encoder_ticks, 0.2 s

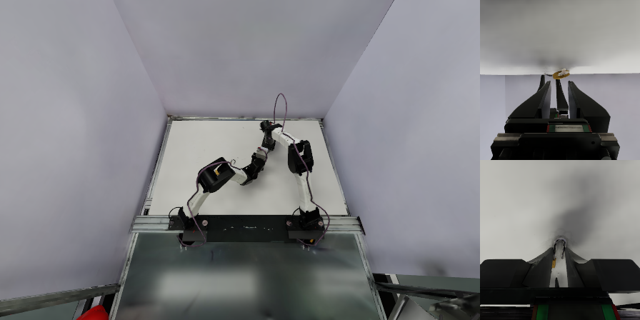R joints 21 137 112 -51 13 39, 470 -142 20, 31 -12 -94, -34 -94 1, 25. L joints -55 128 66 39 -33 -12, 387 -89 35, 89 -33 -31, 34 94 1, 26. Camera -198 40 992, 52 0 -86, 0 -100 1
2285,3611,3328,1464,2198,2488,25,1428,3505,2803,2497,1678,1909,26

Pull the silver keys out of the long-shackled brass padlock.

2283,3610,3325,1470,2197,2487,0,1449,3529,2823,2514,1728,1929,26
